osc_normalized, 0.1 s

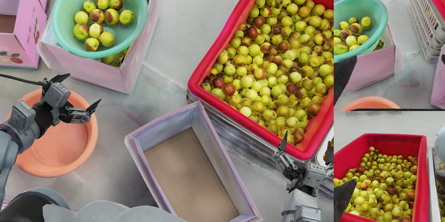R 417 -203 390, 95 16 -26, 17 -99 0, 101. L 304 339 388, 79 -20 -57, -25 -97 -1, 101. Camera 105 27 1444, 21 10 -97, 42 -91 0

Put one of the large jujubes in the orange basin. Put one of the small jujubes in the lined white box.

[0.014, 0.013, -0.009, -0.003, 0.028, -0.001, -1.00, 0.027, 0.004, -0.007, 0.036, 0.018, -0.025, -1.00]
